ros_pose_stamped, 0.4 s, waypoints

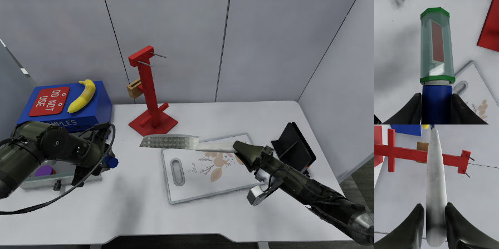R 279 -132 246, 68 74 -3, -9 13 99, 19. L 261 214 211, 33 -15 -93, 85 -38 36, 27. Camera -11 -10 699, 63 2 -78, 1 -100 -2
right_pose: {position: {x: 0.2793, y: -0.1318, z: 0.2461}, orientation: {x: 0.209, y: 0.688, z: 0.626, w: 0.303}}
right_gripper: {position: 0.0186}
left_pose: {position: {x: 0.2609, y: 0.2136, z: 0.2111}, orientation: {x: 0.823, y: 0.537, z: 0.099, w: 0.156}}
left_gripper: {position: 0.0275}

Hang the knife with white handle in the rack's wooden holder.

right_pose: {position: {x: 0.2792, y: -0.1318, z: 0.2460}, orientation: {x: 0.209, y: 0.688, z: 0.626, w: 0.302}}
right_gripper: {position: 0.0000}
left_pose: {position: {x: 0.3530, y: 0.3506, z: 0.1712}, orientation: {x: 0.750, y: 0.632, z: 0.194, w: -0.038}}
left_gripper: {position: 0.0183}
